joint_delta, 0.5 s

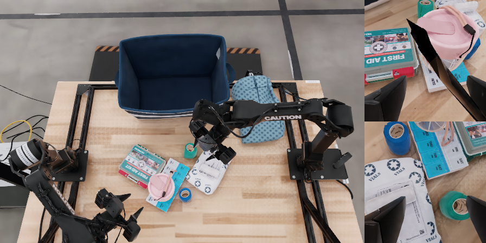R joints -10 98 74 -41 -20 -50, 13 -53 139, -28 45 -85, 73 67 11, 59. L joints -55 106 72 -68 -54 -110, -161 177 133, 57 -59 -58, -69 -73 7, 58. Camera -286 7 1015, 43 1 -90, 0 -100 -1

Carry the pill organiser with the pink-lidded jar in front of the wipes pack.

R520603640387536434499 L513578598436558453499
